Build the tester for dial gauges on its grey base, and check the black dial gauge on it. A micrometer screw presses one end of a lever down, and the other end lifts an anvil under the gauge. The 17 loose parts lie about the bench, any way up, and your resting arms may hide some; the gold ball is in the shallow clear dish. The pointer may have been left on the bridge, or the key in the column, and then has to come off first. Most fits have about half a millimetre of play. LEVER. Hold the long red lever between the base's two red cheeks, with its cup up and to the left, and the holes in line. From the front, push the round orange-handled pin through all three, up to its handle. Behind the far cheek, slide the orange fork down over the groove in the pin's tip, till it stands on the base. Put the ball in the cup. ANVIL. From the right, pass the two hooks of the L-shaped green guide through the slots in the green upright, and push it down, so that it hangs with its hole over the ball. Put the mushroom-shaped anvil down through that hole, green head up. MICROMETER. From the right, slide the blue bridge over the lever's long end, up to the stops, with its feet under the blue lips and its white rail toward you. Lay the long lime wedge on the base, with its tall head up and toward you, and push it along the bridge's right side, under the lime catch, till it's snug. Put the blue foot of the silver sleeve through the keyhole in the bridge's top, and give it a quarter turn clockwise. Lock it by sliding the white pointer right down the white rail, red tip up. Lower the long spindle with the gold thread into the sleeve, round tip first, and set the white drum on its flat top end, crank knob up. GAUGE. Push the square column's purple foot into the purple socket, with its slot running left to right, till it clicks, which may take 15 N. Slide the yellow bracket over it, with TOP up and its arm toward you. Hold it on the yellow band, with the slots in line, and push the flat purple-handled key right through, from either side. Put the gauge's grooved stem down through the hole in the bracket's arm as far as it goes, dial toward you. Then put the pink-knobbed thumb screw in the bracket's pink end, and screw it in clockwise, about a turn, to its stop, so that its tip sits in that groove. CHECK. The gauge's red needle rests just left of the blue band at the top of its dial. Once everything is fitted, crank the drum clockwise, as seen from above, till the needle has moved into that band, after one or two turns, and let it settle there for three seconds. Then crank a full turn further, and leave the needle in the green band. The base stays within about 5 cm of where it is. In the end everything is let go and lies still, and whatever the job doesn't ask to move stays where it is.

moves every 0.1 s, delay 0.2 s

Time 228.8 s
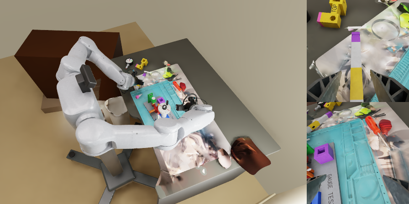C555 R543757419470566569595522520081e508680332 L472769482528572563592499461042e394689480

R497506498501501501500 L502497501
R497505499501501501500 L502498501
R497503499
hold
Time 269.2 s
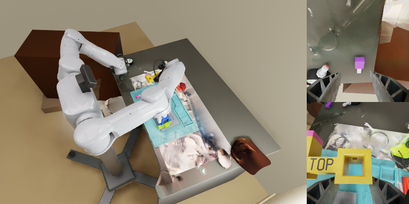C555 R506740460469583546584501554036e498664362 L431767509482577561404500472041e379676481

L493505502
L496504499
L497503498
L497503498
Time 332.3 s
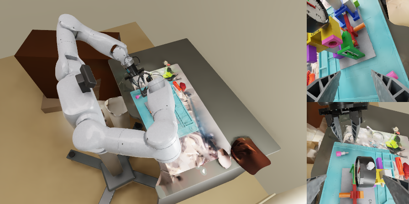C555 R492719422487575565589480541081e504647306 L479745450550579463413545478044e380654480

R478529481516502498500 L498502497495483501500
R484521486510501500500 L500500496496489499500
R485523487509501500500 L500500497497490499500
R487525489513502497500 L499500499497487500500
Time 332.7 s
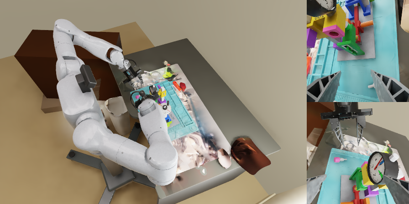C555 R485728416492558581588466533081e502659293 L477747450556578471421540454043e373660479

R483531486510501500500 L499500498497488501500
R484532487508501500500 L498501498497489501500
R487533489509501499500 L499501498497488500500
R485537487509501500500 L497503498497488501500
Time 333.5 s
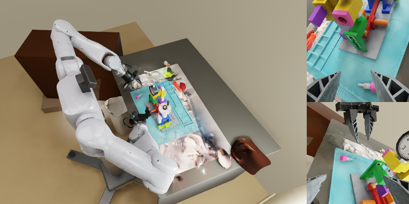C555 R476750408499532595586452518081e501678291 L475751450562578487443532424043e371661478

L497505495495482502500
L497504495494481501500
L498503494494481500500
L497504495495482501500
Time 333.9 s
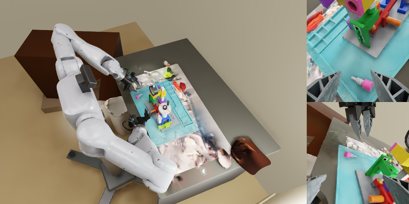C555 R475754407498532595586452518081e501682293 L473754449561579499466525410043e369667478

L497505494494482501500
L497505494494482501500
L496506493494482502500
L497506493493482501500e502532493
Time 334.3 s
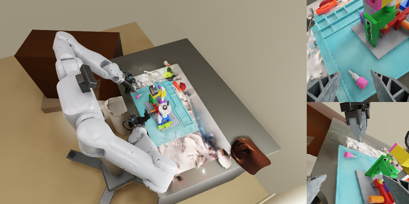C555 R475754407498532595586452518081e501682293 L471756449558581510492519402043e367679476

L498505493493482501500e504529493
L499503496495482501500
L500503494495482500500
L500503494494481500500
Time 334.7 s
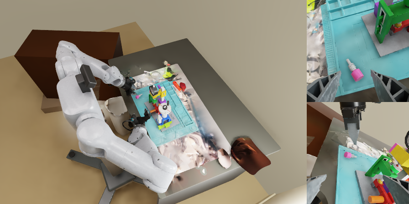C555 R475754407498532595586452518081e501682293 L468759448551584519518511402043e367692473

L499503494494481500500
L500504495494482500500
L499505495494482501500e514521492
L499505497494481501500e516517494
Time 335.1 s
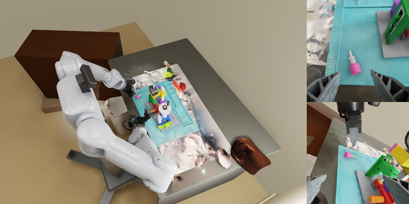C555 R475754407498532595586452518081e501682293 L466762447543586526544505411043e369705467

L502505499497487500500
L504505499498493500500
L503504500499496500500
L503503501499497500500e507496506
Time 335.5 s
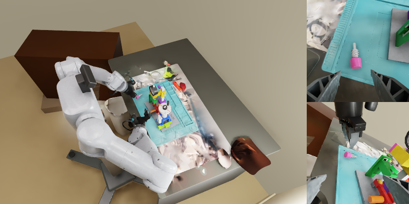C555 R475754407498532595586452518081e501682293 L465765446535589529563501422043e373712464

L502504501499497500500e507494508
L502503503500497500500
L502503501500497499500
L503501501
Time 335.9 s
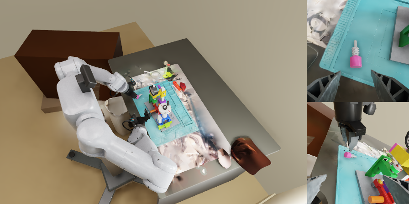C555 R475754407498532595586452518081e501682293 L465767446532590529567500426043e375712464

L502500500e504495505
Le504495506
L502498502
L503498501
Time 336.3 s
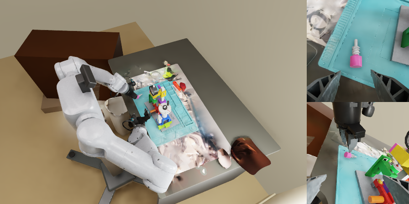C555 R475754407498532595586452518081e501682293 L465768446532590530569500427043e375712465

L503498501
L502498501
hold
hold
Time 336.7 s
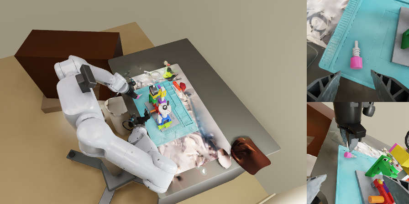C555 R475754407498532595586452518081e501682293 L465768446533590530569500427043e376711465

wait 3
L503508502499500501500
L506516505498501502500
L507521508
L507522508e506500503
L505517505e506499503
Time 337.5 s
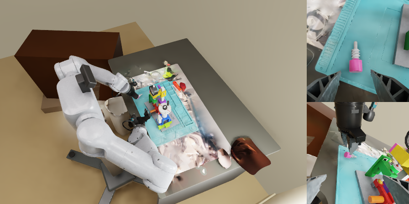C555 R475754407498532595586452518081e501682293 L467772448532590529568499427043e377711466

L503511505
L502504503500499500465
L501502501500499500465
L501500500500500500479
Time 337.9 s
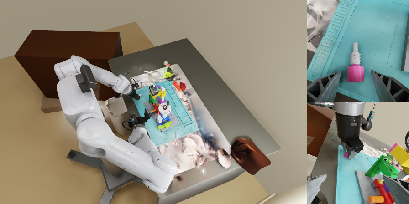C555 R475754407498532595586452518081e501682293 L469778450531591528568499427037e378711466

L501500500500500500488
L500500500500500500488
L500500500500500500488
L500498500
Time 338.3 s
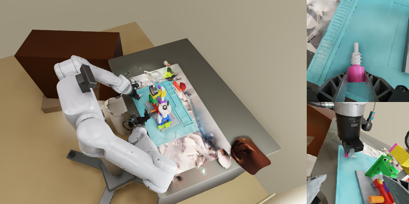C555 R475754407498532595586452518081e501682293 L469778450531591528568499427021e378712466

L500496500
L500489500
L501482500
L502479501e505487511
L502479502e506485513
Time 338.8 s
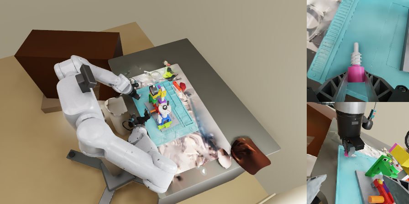C555 R475754407498532595586452518081e501682293 L468776449531591528568499427021e379711467

L501486503
L501494502
hold
hold
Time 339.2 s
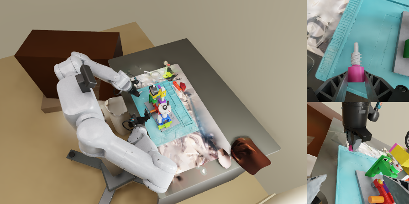C555 R475754407498532595586452518081e501682293 L469769450531591528568499427021e380707470

L503495501499508499490
L506490502498516499490
L507488506498518499490
L507489506498518498490
L506490506498519498490
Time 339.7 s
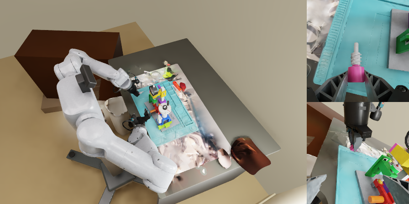C555 R475754407498532595586452518081e501682293 L471767449536591520556496417021e378702472

L505491507498519499490
L506491508498518499490
L507491508499518499490
L506491507499518499490e500481506
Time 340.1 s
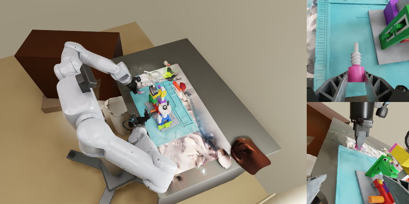C555 R475754407498532595586452518081e501682293 L473764449541591504530491405021e376692476

L507491506498518498490e502482506
L506491508498519499490
L506492507498518499490
L507491506497518499490
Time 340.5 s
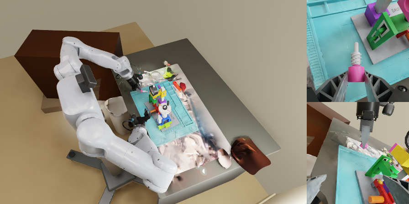C555 R475754407498532595586452518081e501682293 L476760450542590489502487401021e376686478

L506492505497518499490
L508491505497518498490
L507492504497519499490e515496505
L509491504497518499490e519496506
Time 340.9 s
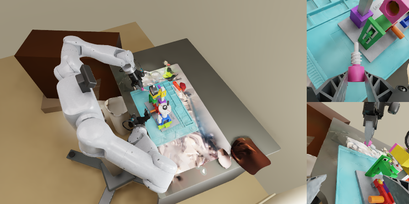C555 R475754407498532595586452518081e501682293 L478757451538588474474483405021e378685479

L509490505498518498490
L510490504497519498490
L509491503497519499490
L510491503497519498490
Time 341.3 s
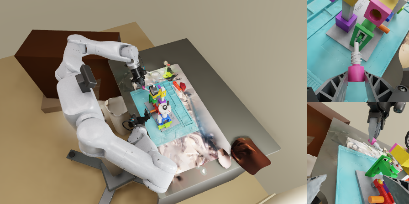C555 R475754407498532595586452518081e501682293 L480754452530586460449479417021e385685480

L509491502497519498490
L509491503497518499490
L509491502497519499490
L509493500498513499490
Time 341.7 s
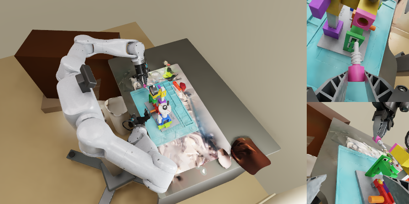C555 R475754407498532595586452518081e501682293 L483750453518584449427477436021e395686481

L509495497499507499490
L507496496499506499490e513492501
L506496496499506500490e513490501
L506496498500505500490
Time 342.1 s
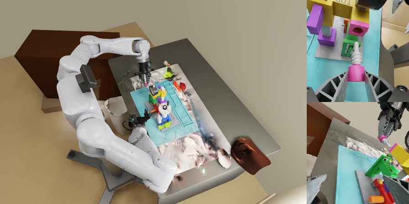C555 R475754407498532595586452518081e501682293 L486748452510582444417476450021e403686481

L505497497500504499490
L502499498
hold
hold
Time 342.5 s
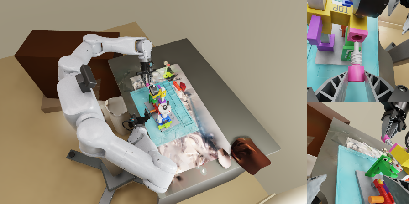C555 R475754407498532595586452518081e501682293 L488747451508582443414477455021e407684481

hold
L500500498499499500490
L501500496
L501500496
L501501496
L502501495
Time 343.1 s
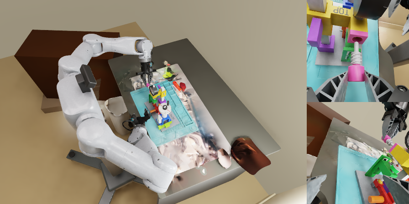C555 R475754407498532595586452518081e501682293 L488746451508581443414477455021e407684481

L503501493e502492501
L503501492e502491502
L502500495
L503499494
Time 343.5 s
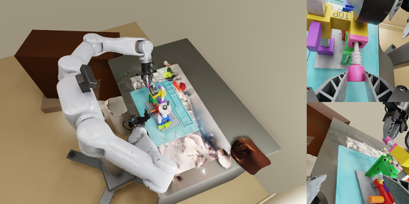C555 R475754407498532595586452518081e501682293 L489747449508581442414476454021e408683481

L503500493
L503500493
L503500493
L503500493e503494501
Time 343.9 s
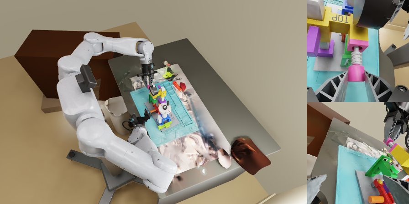C555 R475754407498532595586452518081e501682293 L490746447508581442414476454021e409682481

L503500493e503493501
L503500494
L504500493
L500500500
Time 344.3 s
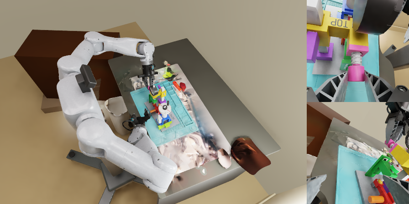C555 R475754407498532595586452518081e501682293 L491746445508581442414476454021e410681481

L500500500
L500500500
hold
L501500500504500493490
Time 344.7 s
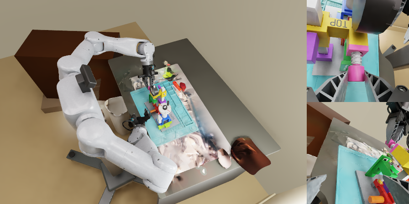C555 R475754407498532595586452518081e501682293 L491746444508581442414476455021e410680481

L501500501508500486490
L501500500509500483490
L500501499508500484490
L500501499509500484490
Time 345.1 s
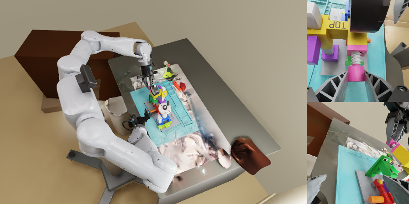C555 R475754407498532595586452518081e501682293 L492746445519584448412491453021e404679482

L499501499509500483490
L499501499509501483490
L499501499509501484490
L499500498508500484490
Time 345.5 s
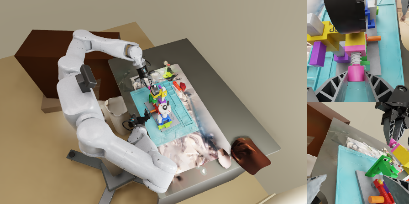C555 R475754407498532595586452518081e501682293 L493746445539582459413519454021e392678482

L499501498508500484490
L499501498509500484490
L499501498509500484490
L498501498508501484490
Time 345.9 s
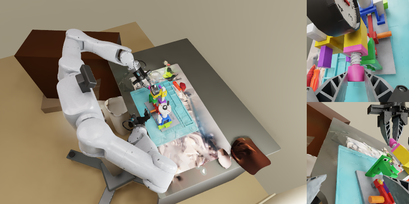C555 R475754407498532595586452518081e501682293 L494745446559575470421545459021e383676481

L498501498508501484490
L498501498508500484490
L498501498508500484490
L498501498508500484490
